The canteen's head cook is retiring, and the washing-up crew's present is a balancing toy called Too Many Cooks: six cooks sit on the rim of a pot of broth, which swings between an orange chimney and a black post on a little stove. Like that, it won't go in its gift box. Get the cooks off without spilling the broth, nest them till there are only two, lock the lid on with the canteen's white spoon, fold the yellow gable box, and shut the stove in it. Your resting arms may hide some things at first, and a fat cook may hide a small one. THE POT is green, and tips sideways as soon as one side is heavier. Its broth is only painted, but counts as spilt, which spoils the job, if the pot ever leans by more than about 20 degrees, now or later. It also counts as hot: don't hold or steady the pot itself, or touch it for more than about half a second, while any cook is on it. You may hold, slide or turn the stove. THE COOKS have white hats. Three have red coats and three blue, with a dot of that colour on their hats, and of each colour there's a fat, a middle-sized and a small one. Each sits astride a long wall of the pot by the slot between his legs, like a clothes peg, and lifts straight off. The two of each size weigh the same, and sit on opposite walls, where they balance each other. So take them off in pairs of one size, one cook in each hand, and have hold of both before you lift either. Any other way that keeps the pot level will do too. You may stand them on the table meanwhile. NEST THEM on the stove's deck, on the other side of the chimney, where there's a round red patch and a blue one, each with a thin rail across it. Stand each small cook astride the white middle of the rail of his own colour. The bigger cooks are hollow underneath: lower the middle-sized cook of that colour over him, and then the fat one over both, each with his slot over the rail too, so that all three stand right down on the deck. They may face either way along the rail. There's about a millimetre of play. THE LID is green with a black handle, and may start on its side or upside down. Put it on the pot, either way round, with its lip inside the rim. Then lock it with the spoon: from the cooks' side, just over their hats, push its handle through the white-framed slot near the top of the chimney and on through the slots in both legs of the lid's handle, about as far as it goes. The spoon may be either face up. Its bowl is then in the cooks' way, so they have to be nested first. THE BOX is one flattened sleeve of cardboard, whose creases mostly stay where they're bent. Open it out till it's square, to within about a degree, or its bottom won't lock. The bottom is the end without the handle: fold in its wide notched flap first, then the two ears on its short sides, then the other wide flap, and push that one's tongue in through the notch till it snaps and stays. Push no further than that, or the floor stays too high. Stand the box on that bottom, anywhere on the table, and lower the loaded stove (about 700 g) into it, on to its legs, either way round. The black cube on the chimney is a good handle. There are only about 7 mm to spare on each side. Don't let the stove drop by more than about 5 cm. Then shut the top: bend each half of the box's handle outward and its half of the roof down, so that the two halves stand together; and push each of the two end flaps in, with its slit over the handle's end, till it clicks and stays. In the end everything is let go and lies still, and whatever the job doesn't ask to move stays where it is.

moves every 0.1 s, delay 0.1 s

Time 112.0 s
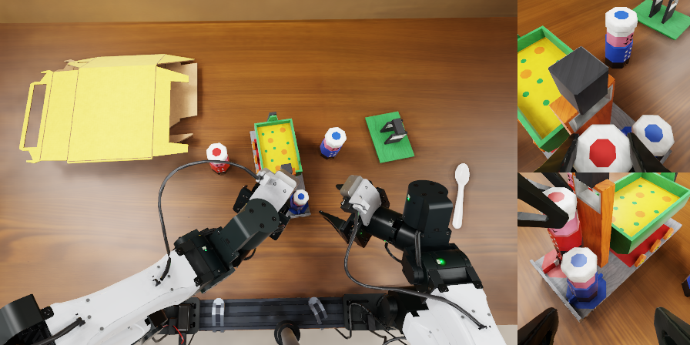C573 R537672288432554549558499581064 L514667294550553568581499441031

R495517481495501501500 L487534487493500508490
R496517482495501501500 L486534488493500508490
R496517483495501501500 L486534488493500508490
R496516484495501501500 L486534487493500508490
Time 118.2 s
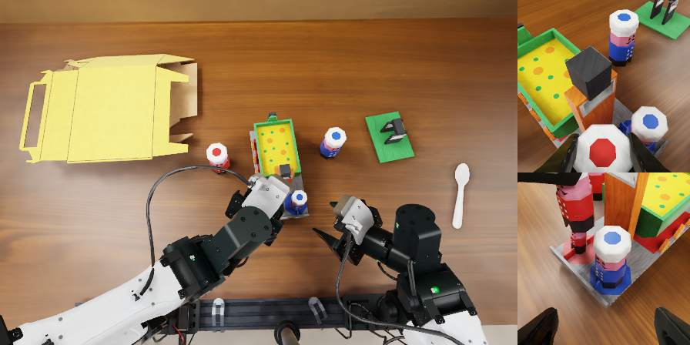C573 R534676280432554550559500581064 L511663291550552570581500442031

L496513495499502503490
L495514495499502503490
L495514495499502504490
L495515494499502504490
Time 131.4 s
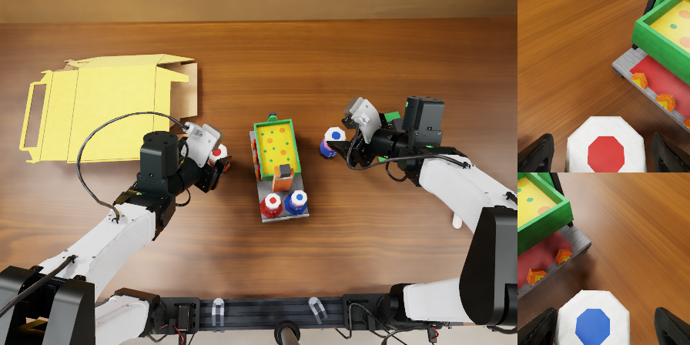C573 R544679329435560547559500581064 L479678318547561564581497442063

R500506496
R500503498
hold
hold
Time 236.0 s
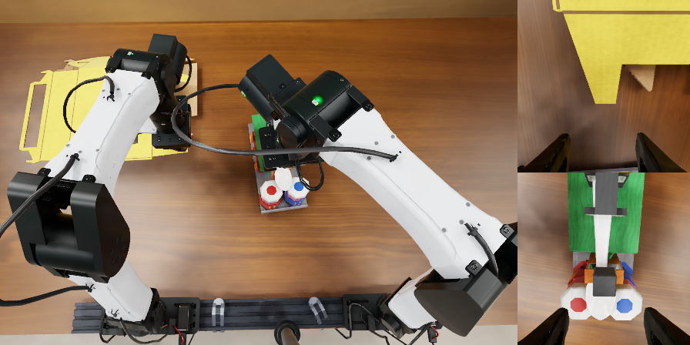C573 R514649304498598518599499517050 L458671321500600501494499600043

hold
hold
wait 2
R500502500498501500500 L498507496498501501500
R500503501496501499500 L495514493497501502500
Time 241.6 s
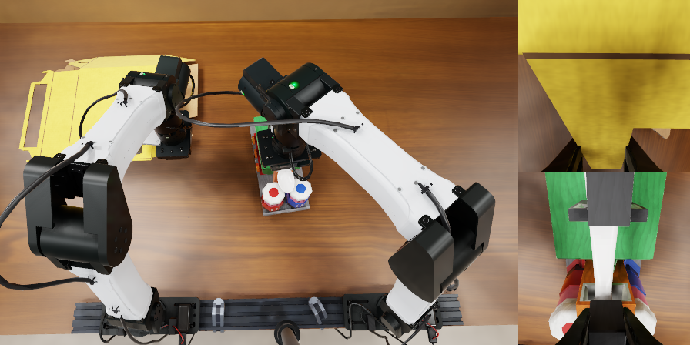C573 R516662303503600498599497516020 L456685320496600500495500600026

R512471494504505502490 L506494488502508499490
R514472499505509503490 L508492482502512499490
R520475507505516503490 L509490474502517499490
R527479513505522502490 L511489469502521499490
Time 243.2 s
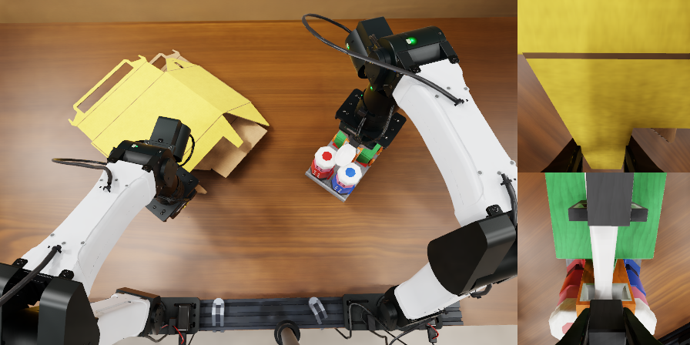C573 R550656315503600496576495435020 L458683290500600501565500576026

R538486502505529498490 L503496495503527499490
R538486501505529498490 L503496497503527498490
R538486500505528498490 L505496501503527498490
R538486500505528498490 L506496504503527498490
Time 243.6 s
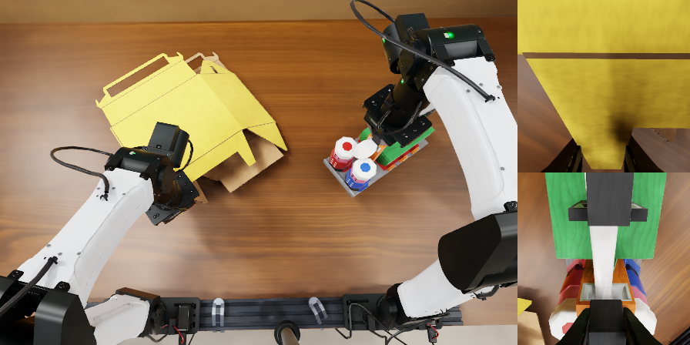C573 R562656316503600496554495416020 L458684288500600501582499557026

R538487498504529497490 L508493512505527498490
R538487497504529497490 L510491519506527497490
R537487495504529497490 L509494519505527498490
R537487493504529497490 L508497518503526499490
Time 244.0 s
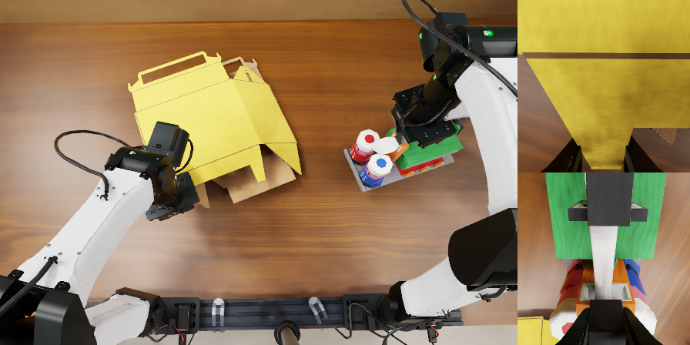C573 R575656316502600495525495403020 L459684290501600503595498532026

R537486491504529497490 L506501515501526500490
R537486491504529496490 L505502516501525501490
R536486490504529496490 L505499514502519500490
R536487489503529496490 L505496512503512499490
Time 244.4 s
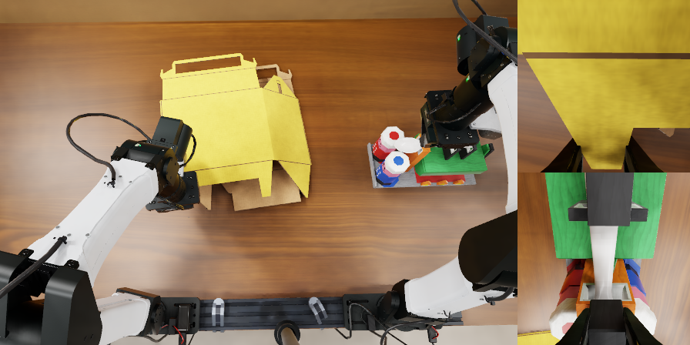C573 R586656314502600495496495400020 L460686292500600500599500511026

R535487487503529496490 L505495509503507499490
R535487486503529496490 L505495509503504499490
R534487484503529496490 L505495509502502499490
R534487483503529496490 L505495509502502499490
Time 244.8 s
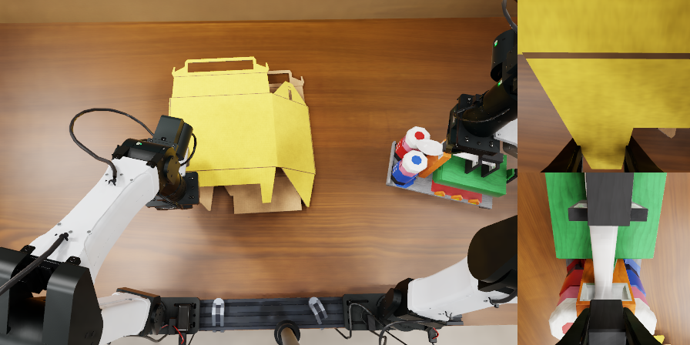C573 R595656311501600494471495404020 L460686292500600500600499506026

R532487482503528496490 L505495508
R531487482503528497490 L503496505
R530485483503528498490 L502498503
R528482485505529499490 L501499501
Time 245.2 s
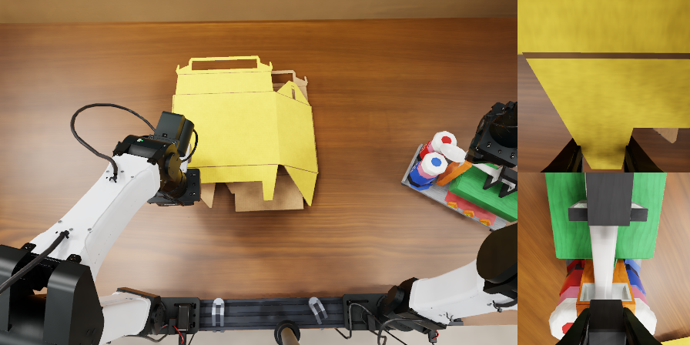C573 R605655306500600494445495417020 L460685294501600502600499505026

R527485484504528499490
R527487485504527499490
R526487484504526499490
R524486484504525500490
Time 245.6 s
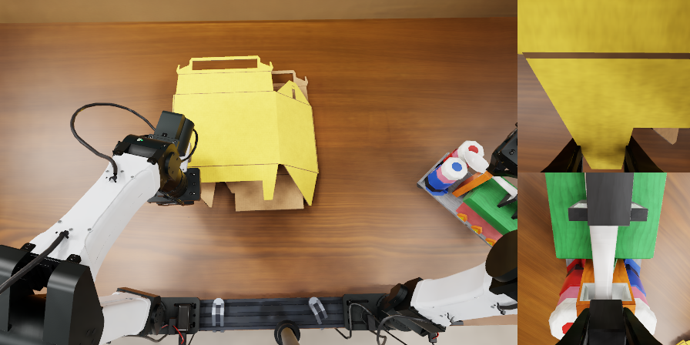C573 R615655300498600493424494435020 L461685294501600502600499505026

R517486489503519499490
R515487493503516499490
R515488497504514498490
R513489500504511498490
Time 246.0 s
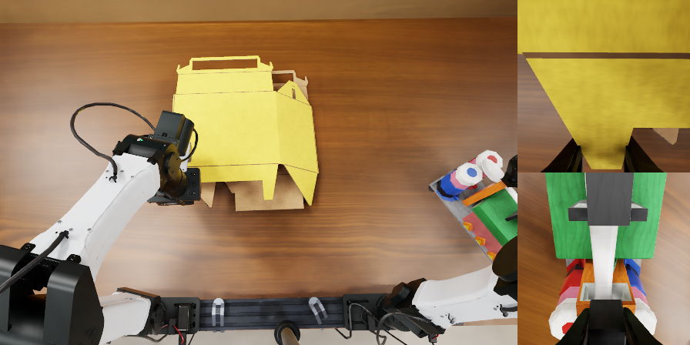C573 R620655295494600494412492452020 L461685294501600502600499505026

R514490505504509497490
R514491509504506497490
R515491511504505496490
R514495510503504497490
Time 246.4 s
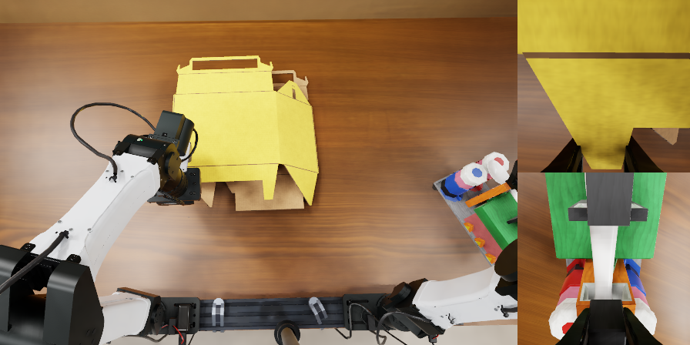C573 R622655294494600494410493457020 L461685294501600502600499505026

R512499509502503498490
R511501508502502498490
R510501507
R508500505
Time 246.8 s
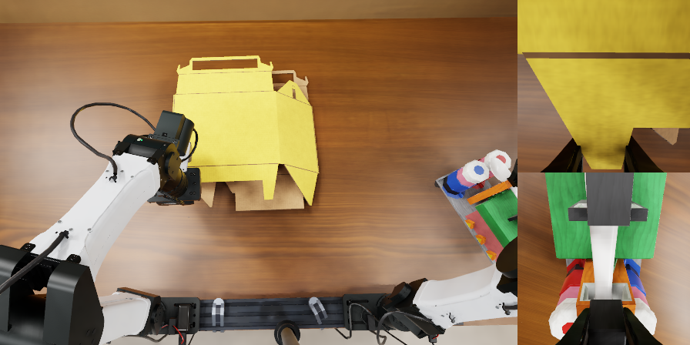C573 R624656296496600496409495458020 L461685294501600502600499505026

R506500503
R505500502
R505500502
R505500502
R505500502
R505499502
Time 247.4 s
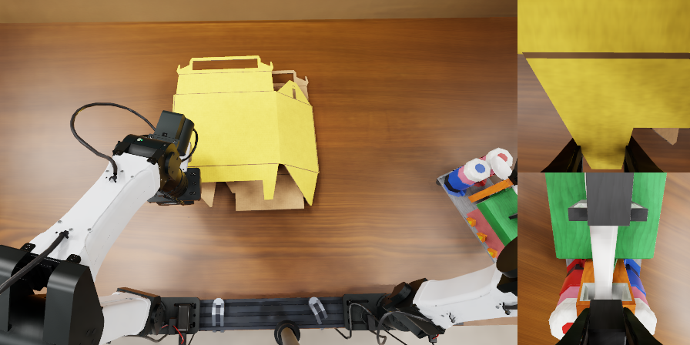C573 R624657296496600496409495458020 L461685294501600502600499505026

R504498502
R503496503
R503495503
R503495503
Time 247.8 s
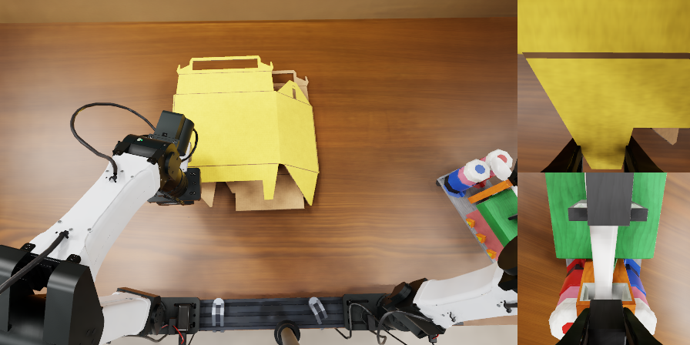C573 R625657296495600496409494459020 L461685294501600502600499505026

R502497502
R501499501
R500500500
hold
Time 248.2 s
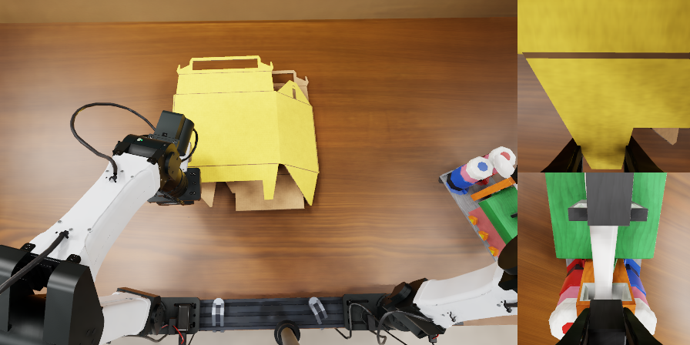C573 R625656297496600497409495459020 L461685294501600502600499505026

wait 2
R497507497498500502490 L500500500500500500515
R494514493497500503490 L500500500500500500515
R495515495497500503490 L500494499500500500511
R496514496498500502490 L498489498
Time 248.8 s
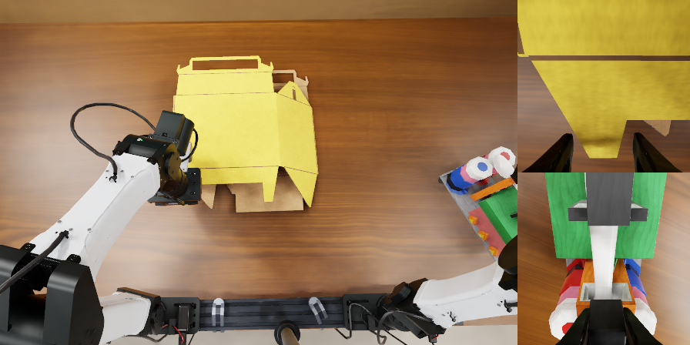C573 R625657297496600497409495459020 L461685294502600502600498504039

R498511497 L496479500
R499511499500500500490 L493472501
R497510497 L492475508504506500538
R495509495 L491482512505513499538
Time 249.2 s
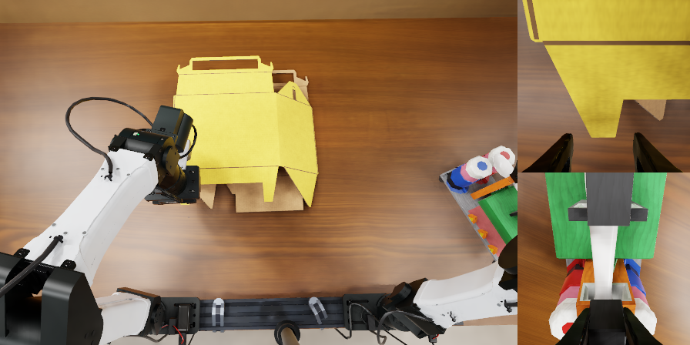C573 R627659299498600499409498460020 L461679295503600502600497503059

R494507493497500503529 L488491513504520499518
R494507493497500502529 L486495515504524498500
R496497496499500501517 L486498516504527498500
R498489498500500500500 L486501515503529498500
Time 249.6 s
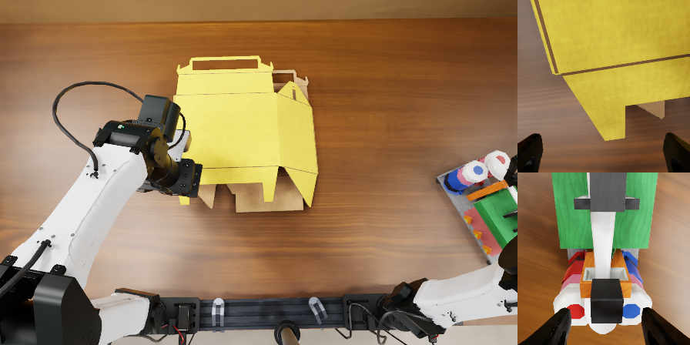C573 R626659299498600499409497460048 L459676298506600505599495486077

R496484495499500501500 L486502516504530498500
R493483492498500501500 L486502517504530498500
R486488488499497502460 L487501518504531498500
R481489487501494501460 L487502518504531498500
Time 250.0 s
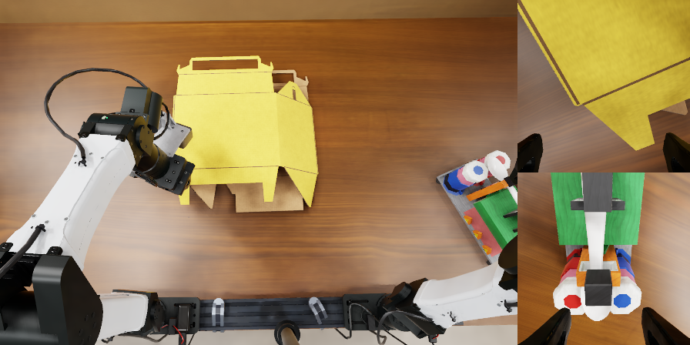C573 R625654297497600498409496460037 L455677303510599505591493460077

R476491493505487502474 L487502517504531498500
R470496498506480503494 L487502516504530497500
R468503503506475505500 L487502516504530497500
R467506508507472506500 L487502515504530497500
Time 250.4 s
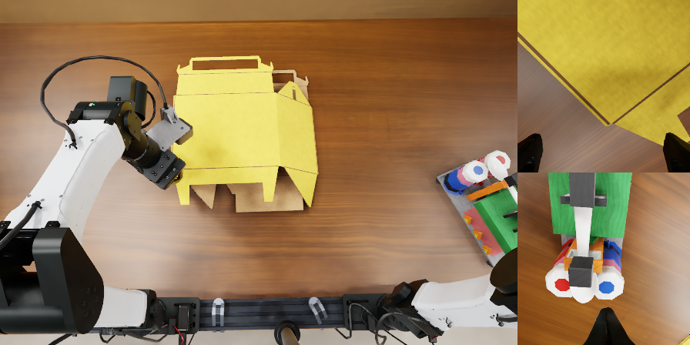C573 R621648295498600505412500452000 L452677308515599505576492435077

R466505511508471506500 L487502515504530497500
R466504511509470505500 L488502514503530497500
R465504511510470505500 L488502513503530497500
R465504510510469505500 L488503512503530496500
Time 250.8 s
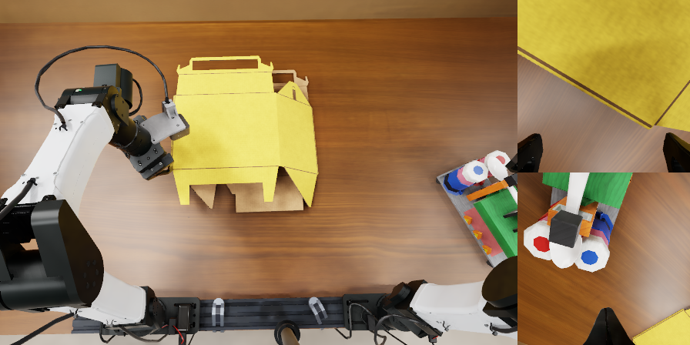C573 R612647300492598516429505430000 L448678315520598505551494414077

R465504510509469505500 L488503513503531496500
R465504510509469505500 L489503514504531496500
R465504510510469505500 L489503514504531496500
R465504510510470504500 L490503514504531496500
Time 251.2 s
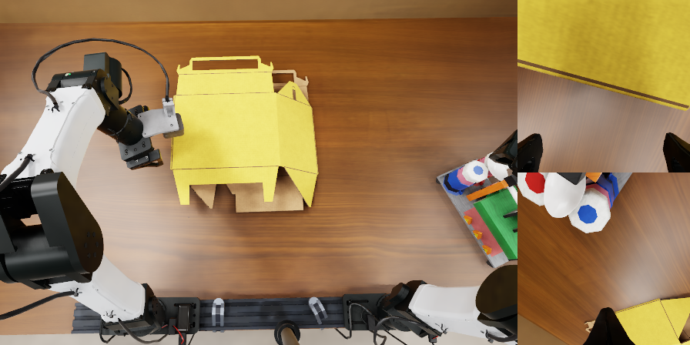C573 R606646303484596523446511416000 L445678319524597502528495404077

R464504510511470504500 L492502508503522497500
R464504510510470504500 L495502502502513498500
R464504509510469505500 L497501497500506498500
R464504509510469505500 L497501497499503499500
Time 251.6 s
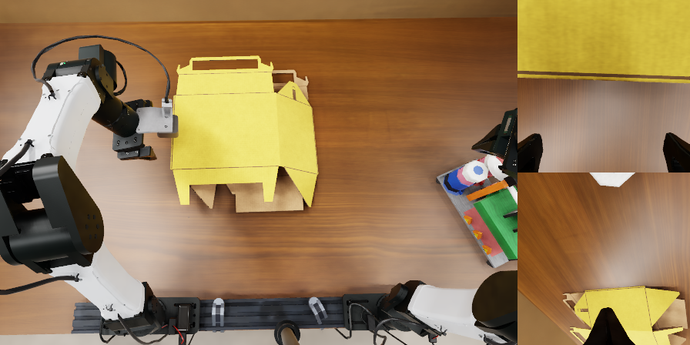C573 R598644307476593529469521407000 L444678322526597501507499400077

R465507509511469505500 L497501497
R465510510511470505500 L496502497
R465515509510470505500 L497502498
R464519508510470505500 L498502499
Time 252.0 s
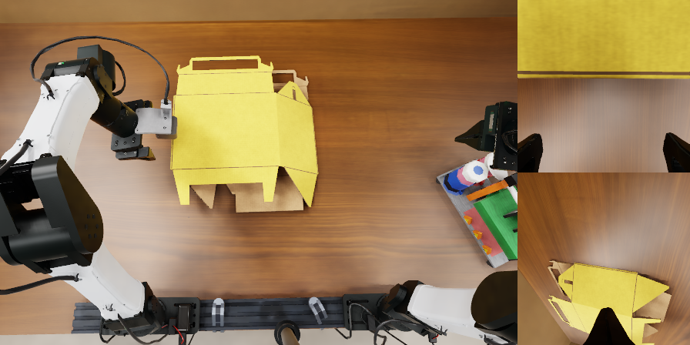C573 R589643312464587533497534406000 L443678322526596500505499400077

R464525508510470505500
R464530508509470505500
R464534507509470506500
R464538506508470506500
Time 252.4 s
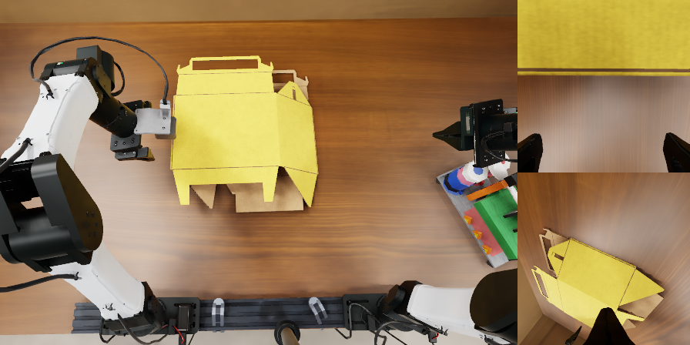C573 R581648316454583533520546414000 L443679322527596499505498400077

R464540505508470506500
R464539505508469506500
R464539504508469506500
R464539504509469506500
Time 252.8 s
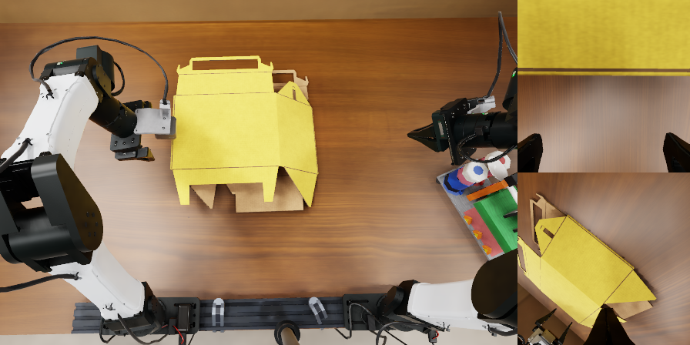C573 R573657320444578528541555427000 L443679322527596499505498400077

R464539503509470506500
R464538502509471506500
R465537501510471506500
R465537501510471506500
